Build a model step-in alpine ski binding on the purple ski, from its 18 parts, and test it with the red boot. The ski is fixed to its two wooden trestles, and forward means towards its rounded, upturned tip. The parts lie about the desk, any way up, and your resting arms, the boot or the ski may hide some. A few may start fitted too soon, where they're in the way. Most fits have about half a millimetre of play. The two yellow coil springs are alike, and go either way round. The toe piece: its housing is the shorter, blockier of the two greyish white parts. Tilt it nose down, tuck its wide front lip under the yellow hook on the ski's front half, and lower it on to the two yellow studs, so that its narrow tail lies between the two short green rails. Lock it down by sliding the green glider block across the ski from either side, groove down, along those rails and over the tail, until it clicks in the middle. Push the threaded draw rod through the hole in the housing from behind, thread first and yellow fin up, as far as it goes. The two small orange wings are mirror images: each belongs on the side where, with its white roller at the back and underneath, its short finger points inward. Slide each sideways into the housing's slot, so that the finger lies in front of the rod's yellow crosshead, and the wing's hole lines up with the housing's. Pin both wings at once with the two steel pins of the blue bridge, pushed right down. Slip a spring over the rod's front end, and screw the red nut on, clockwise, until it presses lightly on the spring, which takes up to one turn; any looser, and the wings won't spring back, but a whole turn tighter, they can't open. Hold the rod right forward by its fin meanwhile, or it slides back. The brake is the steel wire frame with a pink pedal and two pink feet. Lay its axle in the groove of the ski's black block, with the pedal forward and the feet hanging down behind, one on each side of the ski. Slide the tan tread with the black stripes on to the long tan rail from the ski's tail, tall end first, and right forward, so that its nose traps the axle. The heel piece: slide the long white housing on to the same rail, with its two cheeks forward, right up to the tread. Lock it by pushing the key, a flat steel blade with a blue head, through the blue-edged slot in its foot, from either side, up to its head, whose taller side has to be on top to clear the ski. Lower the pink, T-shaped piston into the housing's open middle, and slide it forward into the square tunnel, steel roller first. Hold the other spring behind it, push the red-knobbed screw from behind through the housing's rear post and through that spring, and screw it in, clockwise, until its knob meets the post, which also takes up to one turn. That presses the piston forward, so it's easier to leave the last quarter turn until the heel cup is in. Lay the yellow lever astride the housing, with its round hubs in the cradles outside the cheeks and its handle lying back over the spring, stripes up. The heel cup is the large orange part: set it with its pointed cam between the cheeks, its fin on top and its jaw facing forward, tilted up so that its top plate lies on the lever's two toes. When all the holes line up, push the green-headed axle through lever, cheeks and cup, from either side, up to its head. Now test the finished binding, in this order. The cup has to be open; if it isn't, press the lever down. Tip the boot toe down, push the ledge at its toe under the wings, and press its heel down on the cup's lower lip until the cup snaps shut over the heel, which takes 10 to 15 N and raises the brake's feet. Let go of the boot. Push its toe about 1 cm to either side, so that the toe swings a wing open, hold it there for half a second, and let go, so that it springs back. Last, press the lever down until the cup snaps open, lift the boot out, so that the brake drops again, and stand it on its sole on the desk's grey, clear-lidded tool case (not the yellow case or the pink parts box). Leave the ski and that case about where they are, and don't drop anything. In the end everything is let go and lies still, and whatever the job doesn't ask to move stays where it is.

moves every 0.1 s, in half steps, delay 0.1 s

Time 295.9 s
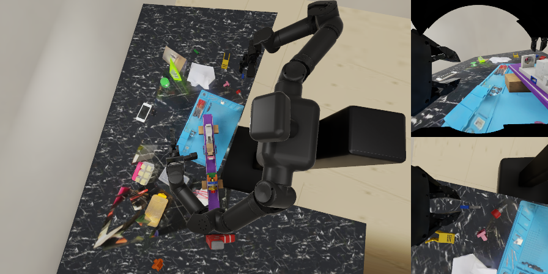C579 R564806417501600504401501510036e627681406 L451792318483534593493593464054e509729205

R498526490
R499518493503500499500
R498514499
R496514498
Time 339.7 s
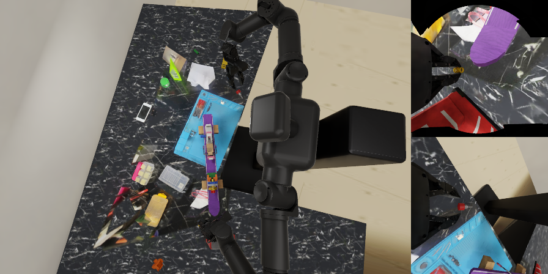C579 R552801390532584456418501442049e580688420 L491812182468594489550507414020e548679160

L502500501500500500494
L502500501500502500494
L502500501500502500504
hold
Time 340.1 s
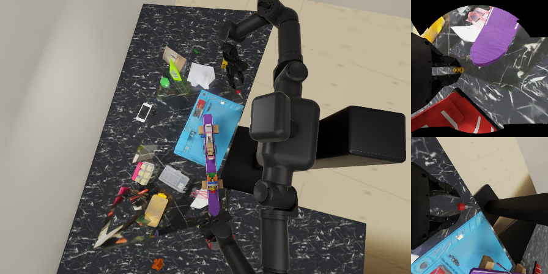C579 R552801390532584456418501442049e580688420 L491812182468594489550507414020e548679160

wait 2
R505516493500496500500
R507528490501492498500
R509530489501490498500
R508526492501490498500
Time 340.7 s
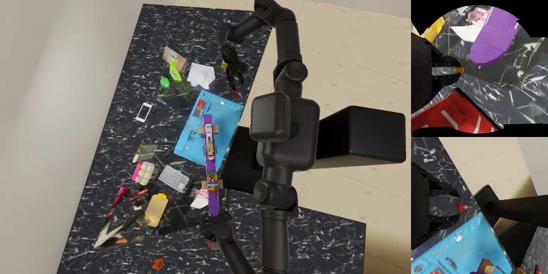C579 R553805389534584458421501439049e577688419 L491812181468594489550507414020e548679160

R507518494501494498500
R505514493
R507512494
R506512492
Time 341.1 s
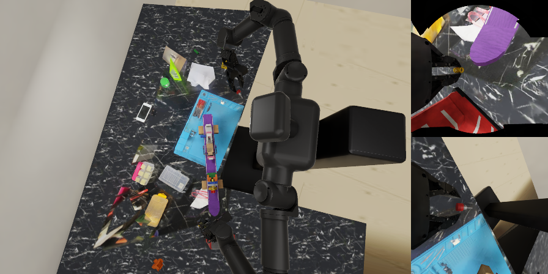C579 R554808388535584459423501437049e573689419 L491812181468594489550507414020e548679160

R506512492
R507512490
R506512492
R505506493
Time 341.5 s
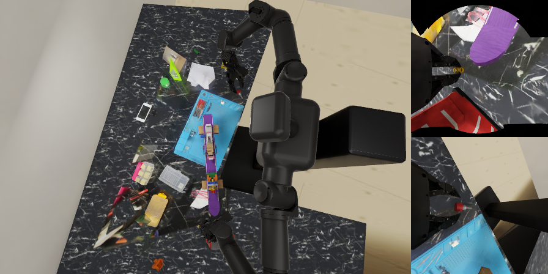C579 R555810387535584459423501437049e573690419 L491812181468594489550507414020e548679160

R503502497
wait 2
R501502498500498500494
R501502498500498500494
R499500497500500500488
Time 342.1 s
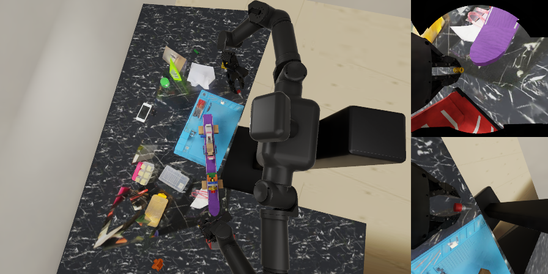C579 R555810387536584459423501436046e572690419 L491812182468594489550507414020e548679160

R499500497500500500488
R499500497500500500488
R498500499500500500488
R498500499500500500488
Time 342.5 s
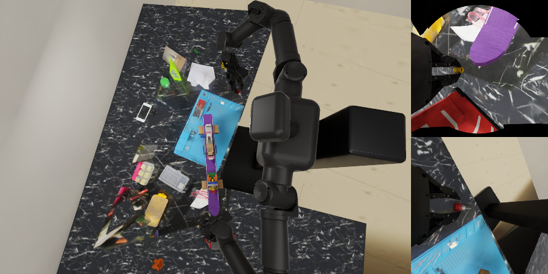C579 R555811387536584459423502436031e572690419 L491812182468594489550507414020e548679160

R498500499500500500488
R498500499500500500488
R498500499500500500494
R498500499500500500494
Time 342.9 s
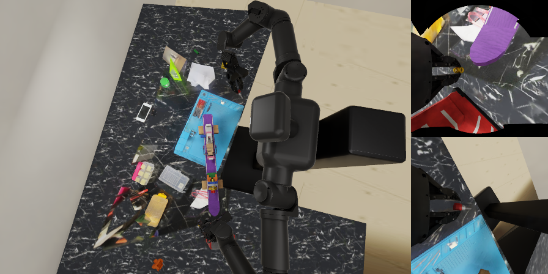C579 R555811387536584459423502436029e573690419 L491812182468594489550507414020e548678160

R498500499500500500494
R498500499500500500504
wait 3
R492468492498502506500 L502462512500504500500
R483436484494504508500 L501426522500508500500
R465448474490508518500 L494426539500516504500
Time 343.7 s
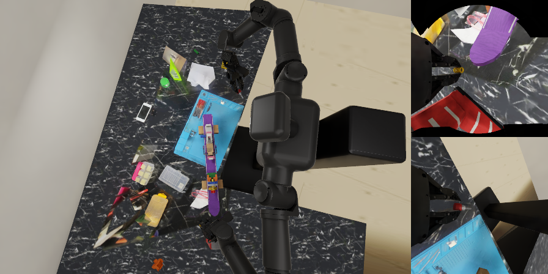C579 R555805385534584458423500437029e577689419 L493805184469594489548506412020e550675160

R455474468489508521500 L494442554500522504500
R461484468490508519500 L501452559502522501500
R474490478492504514500 L494466539501514503500
R474490478492504514500 L494470539498516504500
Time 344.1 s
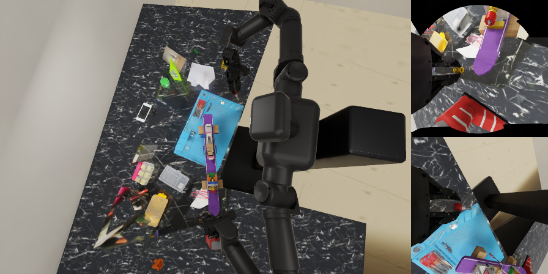C579 R547801380521584450420485441029e583687420 L493796194466594495534507406020e554668161

R467488471490506518500 L501466555499522502500
R462488467490508519500 L500460565501526503500
R478492480493504512500 L495474537501516503500
R478490480493504512500 L496478540499516502500
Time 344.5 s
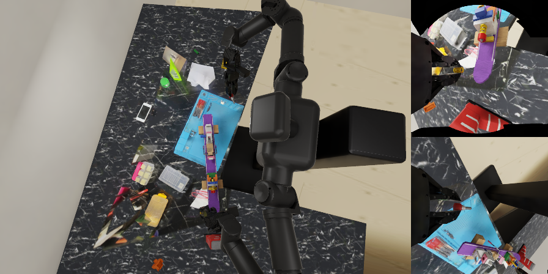C579 R541799374509583445420473446029e586687420 L494790204465594500520507402020e555666161

R468488469490508518500 L498474556498522504500
R465488465490508519500 L498472566500524504500
R465488465490506519500 L500474565501526503500
R463486465487508521500 L501474570501528503500
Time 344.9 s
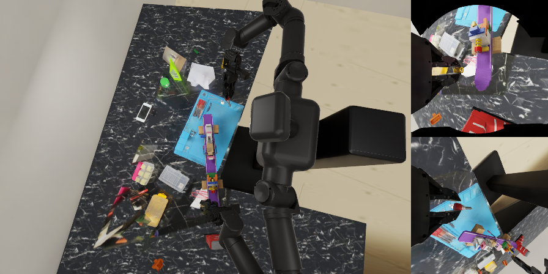C579 R533797368495579439422458453029e587687420 L496785216465593505503506400020e554667161

R467486466488508519500 L499474565501526503500
R468488467490508519500 L498476566501526503500
R464488463489508521500 L497476568500526504500
R469488465488506517500 L499478565500526504500
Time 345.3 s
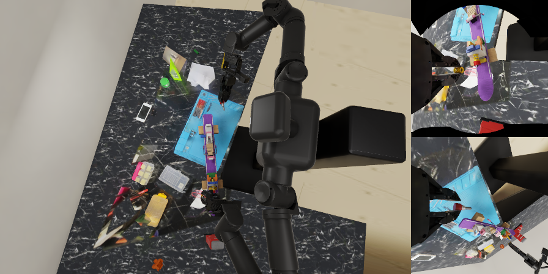C579 R524794361478571433427442463029e587688420 L497781229466593512483506402020e550671161

R471490466488506517500 L499480565501526503500
R466488462489506521500 L498480571501528503500
R473490462490506518500 L498480566500524504500
R471490461488506517500 L498480566500524504500
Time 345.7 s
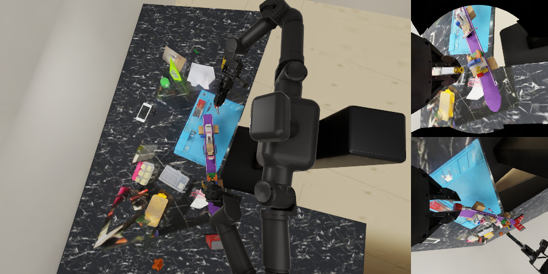C579 R516791354465562429434430472029e585688420 L498778242467593517465505406020e544679161

R466488462488506519500 L503482571501528503500
R472490464488506517500 L499482565503526503500
R473494462488506517500 L497484564503524503500
R470496457487506521500 L497486568501526503500
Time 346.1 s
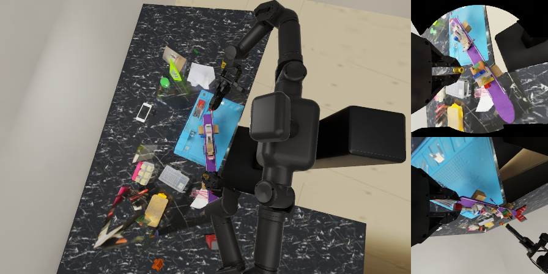C579 R508789348452549427444419482029e580690419 L500775255470592524447505415020e535689164

R474496459488504517500 L497486564501524503500
R492514468495502507500 L497486564500524504500
R499526478 L498488571500528504500
R503526482497500501500 L499490565501526503500
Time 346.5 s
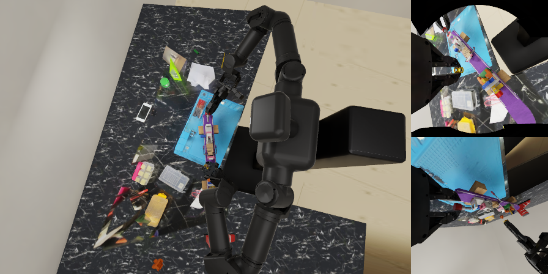C579 R504791341447542426450414487029e573693418 L501773269474592529431504427020e523699172

R503516493 L498492562501524503500
R503506497 L501492570499526502500
L501492564499524502500
L499494563501524503500
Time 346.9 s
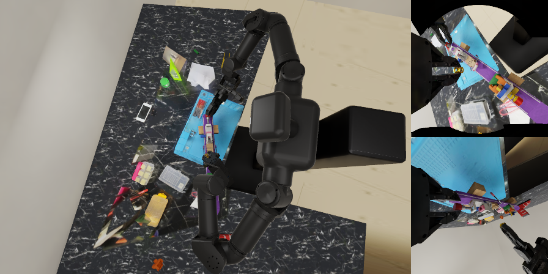C579 R504793340447541426451414488029e571695418 L502772282479592534419503441020e511707183

L502498568501528503500
L502498562499524502500
L499500563499524502500e452500567
L501502570499528502500e453498574
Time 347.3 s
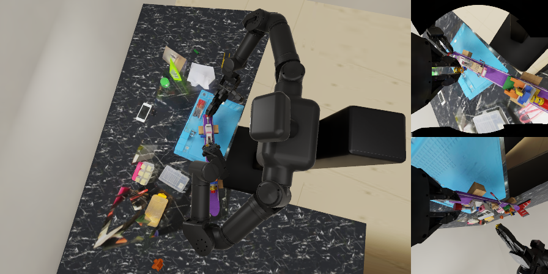C579 R504793340447541426451414488029e571695418 L504772295486592537409503458020e502710196

L498502560499524502500
L500508561501524503500
L500516565501526503500
L504516562499524502500
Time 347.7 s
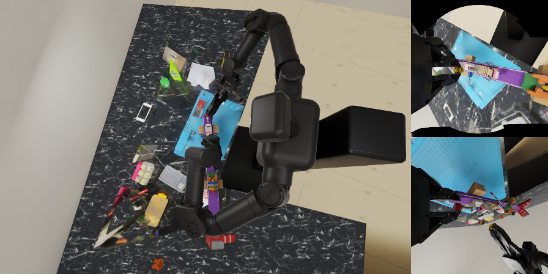C579 R504793340447541426451414488029e571695418 L505774308492592539403502477020e495711210

L500522552499520502500
L501526544499516502500
L503526534500512500500
L504522528500510500500e490492528
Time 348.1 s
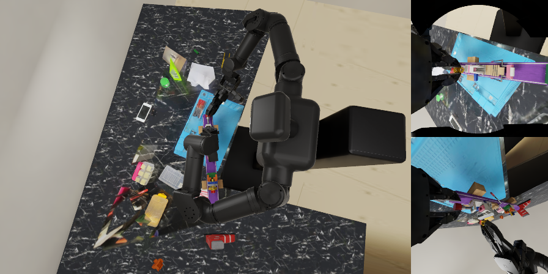C579 R504793340447541426451414488029e571695418 L506779317496592540401500490020e493713221

L502518520498508499500e488484523
L496508514499506502500
L495510507
L497512503
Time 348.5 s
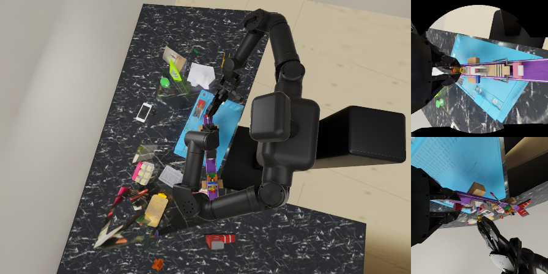C579 R504793340447541426451414488029e571695418 L506782320497592540400500494020e492713224

L500514500
L500512500
L500512500e497492501
L499512502e495490502
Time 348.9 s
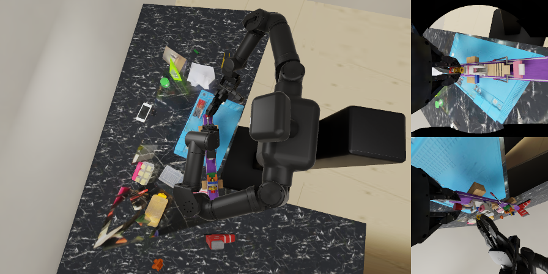C579 R504793340447541426451414488029e571695418 L506784320498592540400501494020e492713224

L496510500
L496506500
hold
hold
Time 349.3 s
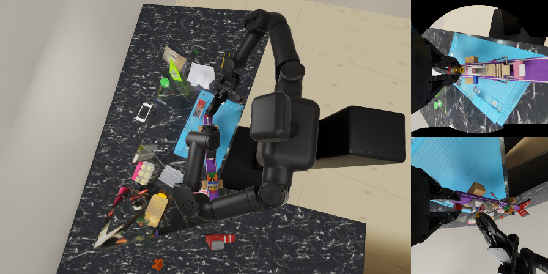C579 R504793340447541426451414488029e571695418 L506786320498592540400500494020e492713224

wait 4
L497500501
L497502503498500499500
L497504503
L499502502
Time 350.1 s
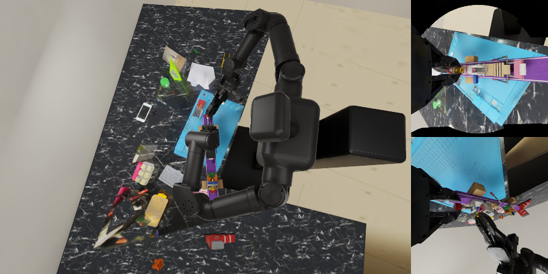C579 R504792340447541426451414488029e571695418 L505786321498592539400501493020e492713224

L500510500
L502516501
L504520500
L504516502
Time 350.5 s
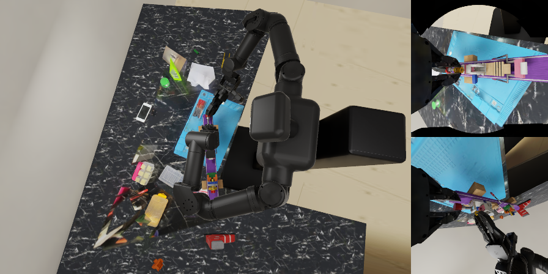C579 R504792340447541426451414488029e571695418 L505789321498592539400500494020e492713224

L502514501
L502508501
L504508500
L502508501
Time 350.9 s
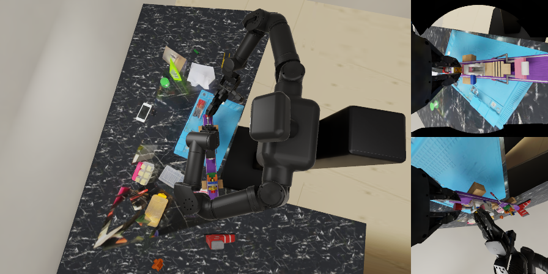C579 R504792340447541426451414488029e571695418 L505791321498592539400500494020e493715224

L503512499
L502510501
L504506500
hold
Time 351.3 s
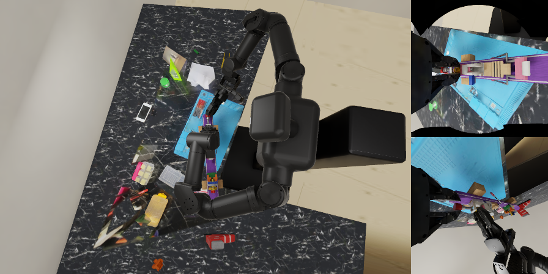C579 R504792340447541426451414488029e571695418 L505793321498592539400500494020e493715225

hold
hold
L503500503
L505500504
L503502503
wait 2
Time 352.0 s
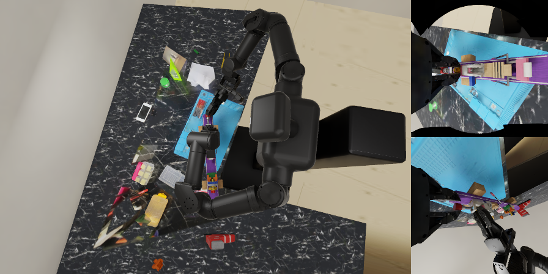C579 R504792340447541426451414488029e571695418 L506793321498592539400500494020e493715225

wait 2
R500502500
R501502498500502500500
R502502496
R502500494
R501502492
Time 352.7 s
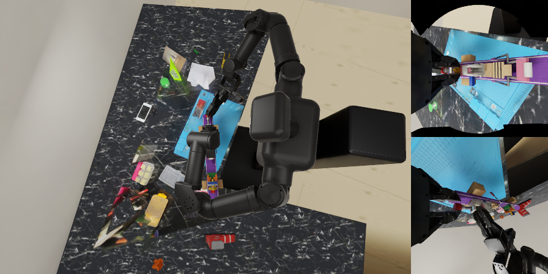C579 R504792340446541427451414488029e571695418 L506793321498592539400501494020e493716225

R502502486
R502500479
R502500481
R501500487
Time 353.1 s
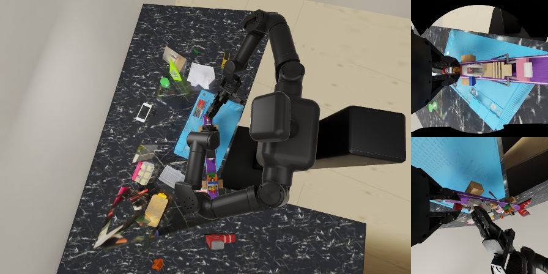C579 R505793337446541427451414488029e570696417 L506793321498592539400501494020e493716225

R502502490
R501502487
R502500490
R502500490
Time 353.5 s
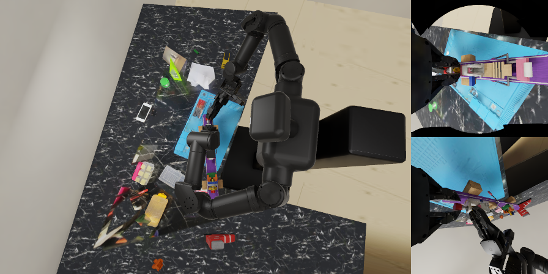C579 R505793335446541427451414488029e570696417 L506793321498592539400501494020e493716225

R501500487
R500500489
R501500494
hold
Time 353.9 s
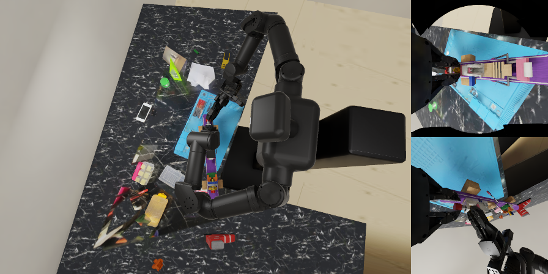C579 R505793333446541427451414488029e569696417 L506793321498592539400501494020e493716225

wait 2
R501502494
R500502489
R501502487
R498502488499500502500
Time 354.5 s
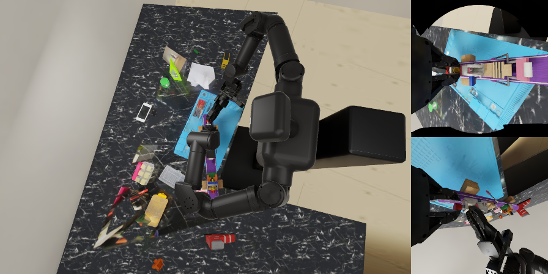C579 R505793331446541427451414488029e569697417 L506793321498592539400501494020e493716225

R498502488
R498504488
R502502490
R503502493
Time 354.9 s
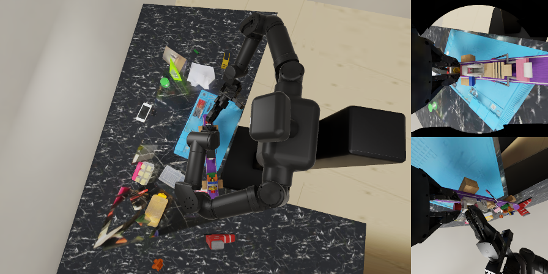C579 R504793330444540427452413489028e568697416 L506793321498592539400501494020e493716225

R505502493
R505502493
R505502493
R505502493
R505502493
R505502493
R505502493
R505502493
R505502493
R505502493
R505502493
R505502493500498489490
R507500494500498478490
R506500496501496477490
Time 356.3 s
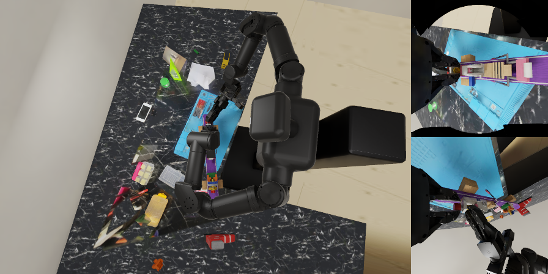C579 R504793330447544427445417489028e568697417 L506793321498592539400501494020e493716225

R504500495501498477490
R504500495502498475490
R504500495502498475490
R504500495502496475490
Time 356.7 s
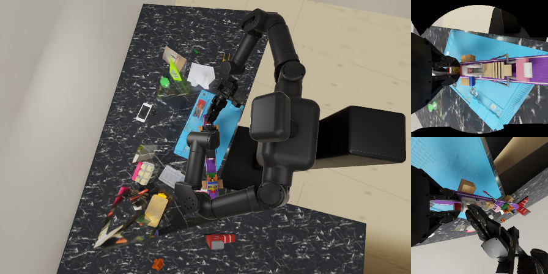C579 R504793330456554428431428489028e568694417 L506793321498592539400501494020e493716225

R504500495502496475490
R504498495503498477490
R504498495501498477490
R504498495501498477490
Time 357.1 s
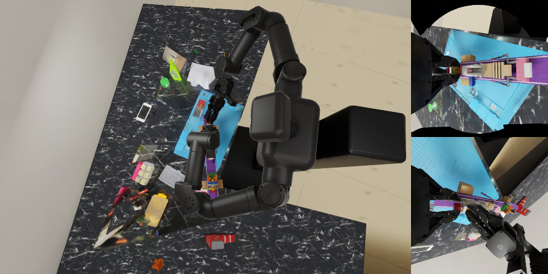C579 R504793330467562429419442488028e566692417 L506793321498592539400501494020e493716225

R504498495501496477490
R504498495502496475490
R502498494502498475490
R502498494501498477490
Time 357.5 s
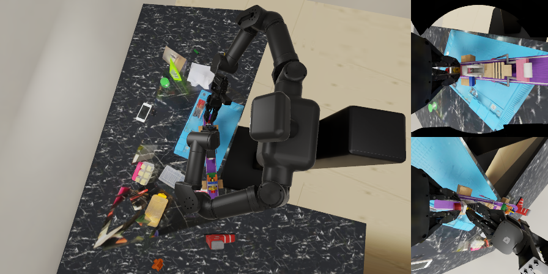C579 R504793330479568430410459487028e563691416 L506793321498592539400501494020e493716225

R502498494501498477490
R502498494501498477490
R502498494501498477490
R502498494501498477490
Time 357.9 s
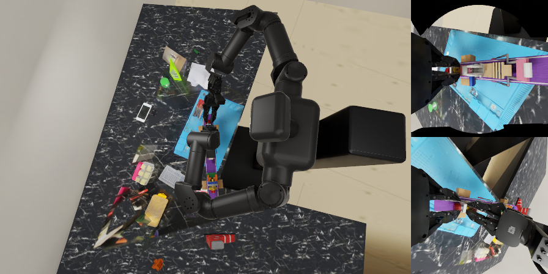C579 R504793330492571430404476486028e558690415 L506793321498592539400501494020e493716225

R502498494501496477490
R501498494501496477490
R500498496501498477490
R500498496501498477490
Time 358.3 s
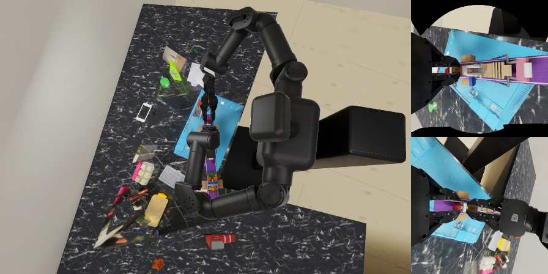C579 R505794330506573431401494486028e552689413 L506793321498592539400501494020e493716225

R500498496499498476490
R500498496501498477490
R501498494501500477490
R501498494501500477490
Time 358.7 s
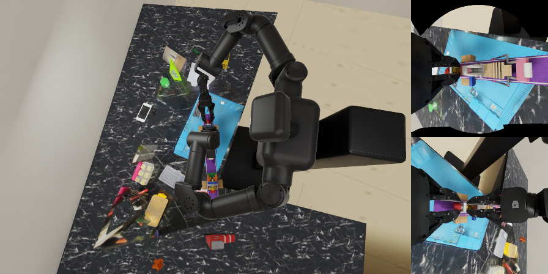C579 R505794330519571432402512486028e546689409 L506793321498592539400501494020e493716225

R500498496499498476490
R498498495499498476490
R498498495501500477490
R498498495501500477490
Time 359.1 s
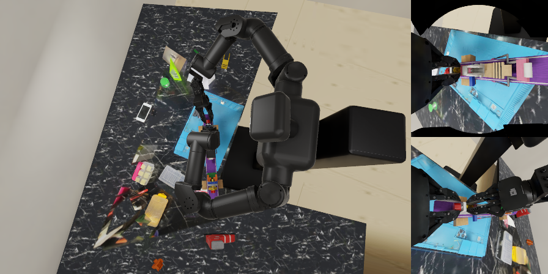C579 R505794330532567433406530486028e540691405 L506793321498592539400501494020e493716225

R498498495501498477490
R498498495501498477490
R499498493499500476490
R499498493499500476490
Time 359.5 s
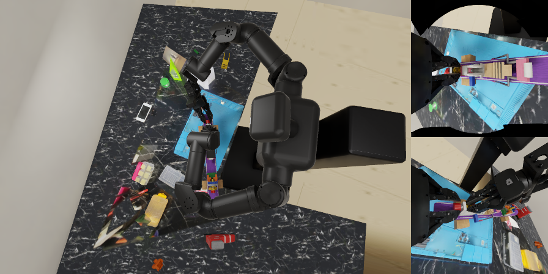C579 R505794330544561434413547486028e534693400 L506793321498592539400501494020e493716225

R499498493501500477490
R497498492501500477490
R497498492499500476490
R497500492499500478490
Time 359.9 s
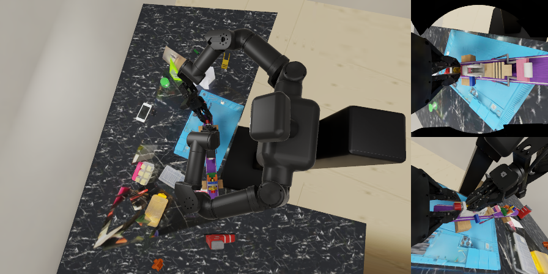C579 R505794330554553435423563487028e529697394 L506793321498592539400501494020e493716225

R497500492499500478490
R497500492499500487490
R497500492
R497498492
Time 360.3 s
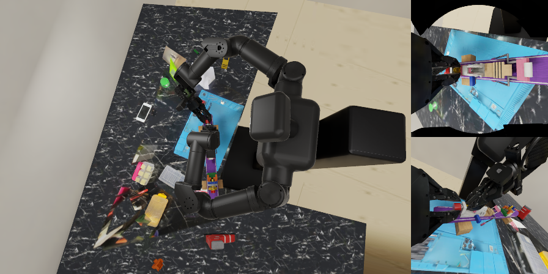C579 R505794330559548435430570487028e526700390 L506793321498592539400501494020e493715225

R497498492
R497500492
R497500492
R497498492
R497498492
R497500492
R497500492
R497498492
R497498492
R497500492
R498500495500500500520
R499500497500500500520
R496496505500500500516
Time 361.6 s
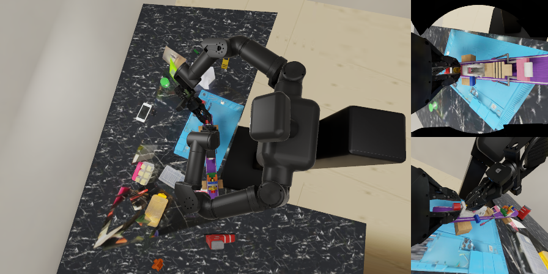C579 R505793329560547435430570487040e526700390 L506793321498592539400500494020e493715225

R493494512500500500506
R486490518501502503500
R483488519503504503500
R490490518505510513500
